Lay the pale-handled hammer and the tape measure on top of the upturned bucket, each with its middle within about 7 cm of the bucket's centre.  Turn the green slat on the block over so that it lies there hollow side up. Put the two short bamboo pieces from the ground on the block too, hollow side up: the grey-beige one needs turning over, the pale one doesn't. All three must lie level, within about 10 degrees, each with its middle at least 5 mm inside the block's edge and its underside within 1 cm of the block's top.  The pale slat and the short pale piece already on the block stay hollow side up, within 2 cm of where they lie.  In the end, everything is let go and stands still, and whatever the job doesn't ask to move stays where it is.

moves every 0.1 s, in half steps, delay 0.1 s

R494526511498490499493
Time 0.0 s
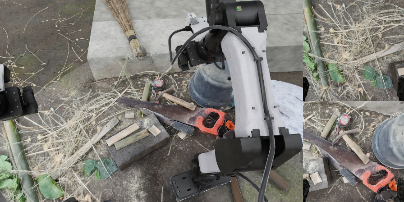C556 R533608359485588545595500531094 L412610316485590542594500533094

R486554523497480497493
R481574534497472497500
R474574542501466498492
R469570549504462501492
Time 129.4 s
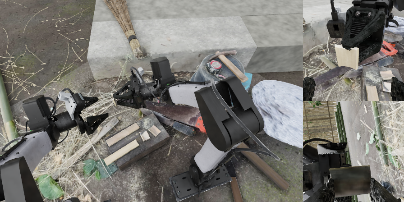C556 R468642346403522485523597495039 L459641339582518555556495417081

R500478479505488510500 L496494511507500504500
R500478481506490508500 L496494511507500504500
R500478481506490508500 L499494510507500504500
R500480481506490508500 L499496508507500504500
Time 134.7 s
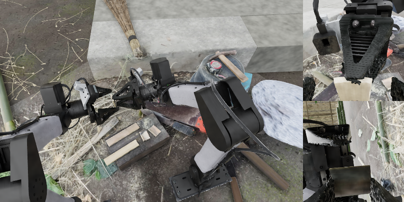C556 R468641344404519482520598497039 L468640346589516542543503410081

R501486496 L499524497492496499500
R501492496 L499524496492496499500
L499522496492496499500
L497522495492496499500
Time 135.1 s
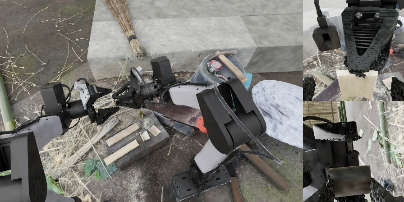C556 R468640344403518482519598499039 L468641346589516542543503410081

L499520496492496499500
L499520496492496499500
L499520496492496499500
L497520495492496499500
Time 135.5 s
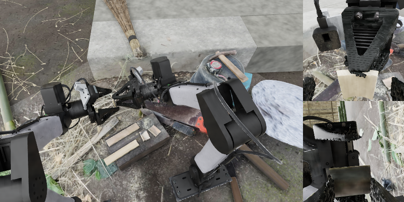C556 R468640344403518481519598498039 L468641346589516542543503410081

L497522495490496499500
L499518497492496499500
L498514499492498499500
L498514499494498500500
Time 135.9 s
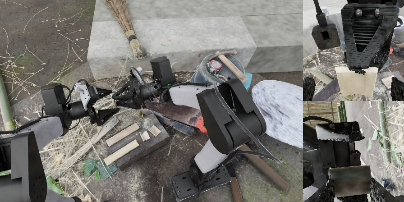C556 R468640344403518481519598498039 L468642346589517542543502410081

L498512499494498500500
L499510497494498500500
L499510497494498500500
L499510497494498500500
L499510497494498500500
L499510497494498500500
L499510497494498500500
L499510497494498500500
L499510497494498500500
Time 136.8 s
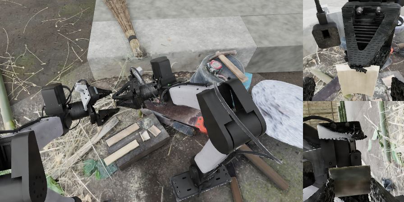C556 R468640344404518481519598498039 L468642346589517543543501410081

L499508497
L499506497
L499504497
L499504497
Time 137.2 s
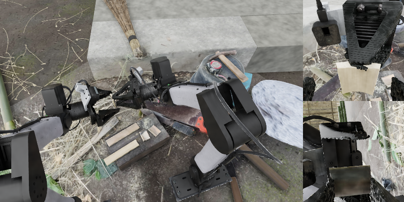C556 R468640344404518481519598498039 L468643346589518543544500410081

L499504497
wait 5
L500498500
L500494500
L500494500500500500495
L500494500502500501495
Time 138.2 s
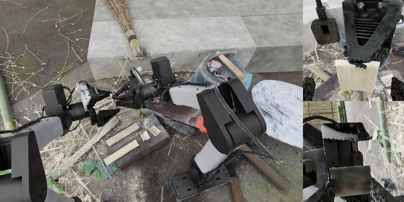C556 R468640344404518481519598498039 L468644346589518543544498410080

L499492502503500499492
L499492502503500499492
L499492502503500499492
L499492502504500499492
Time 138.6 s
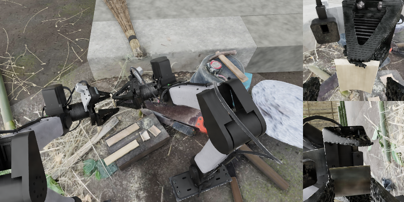C556 R468640344404518481519598498039 L468644346589518543544498410070

L499492502504500499492
L499492502504500499492
L499490502504500499492
L499490504504500499492
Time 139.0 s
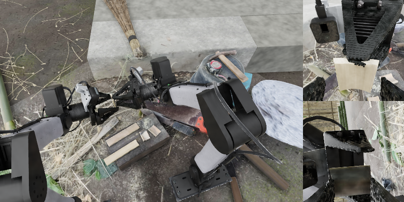C556 R468640344404518481519598498039 L468644345589518542544498410058

L499490504504500499492
L499490504504500499492
L499490504504500499492
L499490504504500499492
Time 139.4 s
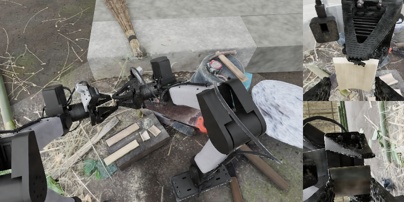C556 R468640344403518481519598498039 L468644345589518543544497410047

L499490502504500501492
L501492503504500501492
L499494502504500501492
L499494504504498501492
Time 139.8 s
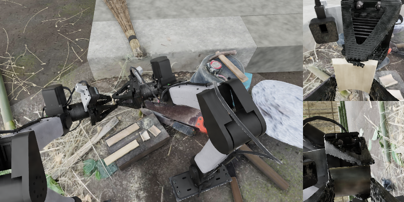C556 R468639344403518481519598499039 L469643345589518542543498410035

L499496504504498501492
L498496506503498503492
L498496506503498503495
L498496506503498503495
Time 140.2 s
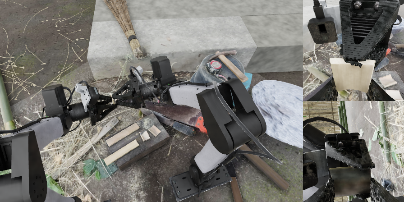C556 R468639344403518482519598499039 L469643345589517542543498410032

R501504498 L498496506503498503506
L498496506
L498496506
L498496506
L498496506
L498496506
L498496506
L499496504
L499496504
L499496504
L499496504
L499496504
L499496504
R501502498498500499536 L499496504
R501504498498498499536 L499496504
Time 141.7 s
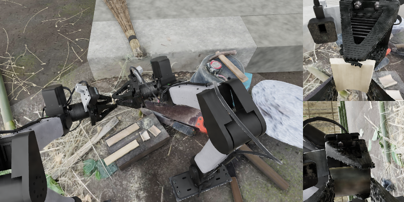C556 R468639344403518482519598499046 L468644346589518543544498410032

R500502500500500500521 L500494500
L504490495
R499504502 L505490491501506496500
R499504502 L505490491502506494500
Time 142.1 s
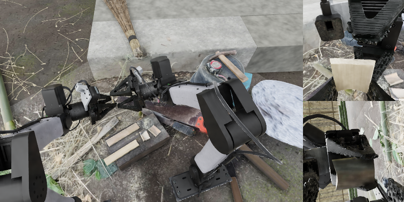C556 R468639344403518481518598498074 L468644347587520545546500411032

R499504502 L508488490500506494500
R499504502 L508488490500508494500
R499504502 L508488490500508494500
R499504502 L508488490500508494500
L508488490500508494500
L508490490500508494500
L508490490500508494500
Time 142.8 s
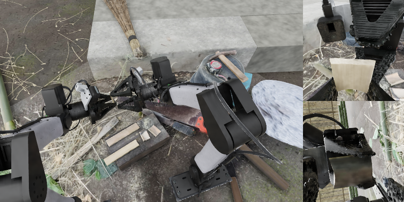C556 R468639343404518481519598497074 L467644347587520546547500412032

L506492489500506494500
L506492489500506494500
L506492489500506494500
L508494490500506494500
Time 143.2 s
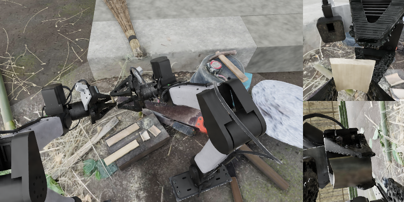C556 R468639343403518481518598498074 L467644347587520546546500411032

L506492489500506494500
L506492489500506494500
R515500511500506500500 L489494482500500494500
R532500519500514500500 L473496474500492494500
R553494530500522500500 L472500470492484498500
R572484538502528501500 L478508470484480499500
R578474544504530501500 L496514480475480500500
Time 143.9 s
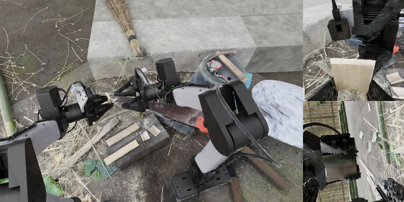C556 R473640346402518487518598496074 L465642345584520550550502414032

R581476541500528500500 L506526487464478501500
R581482535496526499500 L510538489456476500500
R581484530492524498500 L518542489453476502500
R582480526494522500500 L520542490451474503500
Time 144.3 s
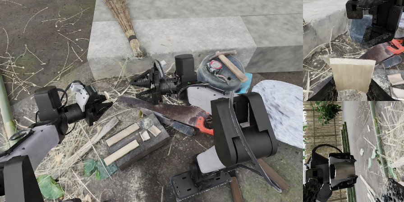C556 R486637354402518505518598497074 L465641345578527556559498419032

R578474525495520503500 L520542492453474504500
R579464530497520503500 L517540493453472504500
R576456531499520504500 L516534497454472504500
R577454529501520504500 L513526500458472505500
